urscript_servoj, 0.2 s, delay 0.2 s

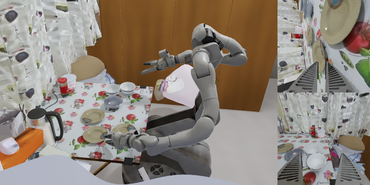R joints -144 4 8 -167 4 -25 6, 357 -262 208, 93 -1 -35, -1 -100 0, 119. L joints 95 50 -17 -89 49 -46 -13, 507 334 47, 71 -50 -50, -41 29 -87, 24. Camera 147 1563 1251, 11 -82 -56, -99 -13 0
servoj([-2.5059, 0.0709, 0.1371, -2.9204, 0.0755, -0.4278, 0.0970]) # right
rq_move(2) # right
servoj([1.6506, 0.8650, -0.3037, -1.5570, 0.8477, -0.7961, -0.2349]) # left
rq_move(205) # left

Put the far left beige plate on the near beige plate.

servoj([1.6241, 0.8650, -0.2767, -1.5406, 0.8594, -0.7961, -0.2307]) # left
rq_move(206) # left
